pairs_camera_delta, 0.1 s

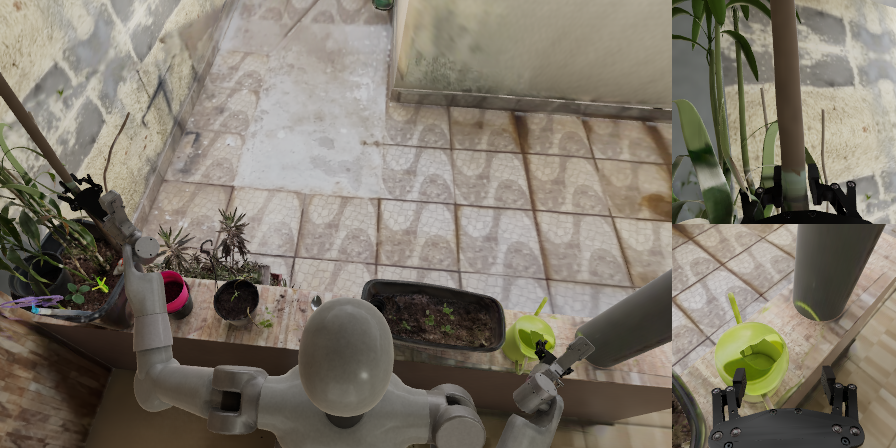R 626 373 1176, 62 -12 78, 64 66 -40, 71. L -680 -106 1054, -71 -69 -13, 55 -66 52, 24. Camera 1454, 2 -54 -84

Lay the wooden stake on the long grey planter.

R: position x=+0 y=+0 z=+0 rotation rx=-0.1 ry=+0.0 rz=-0.1 | L: position x=-2 y=-3 z=-9 rotation rx=+0.1 ry=-0.2 rz=-0.4 grip=-24
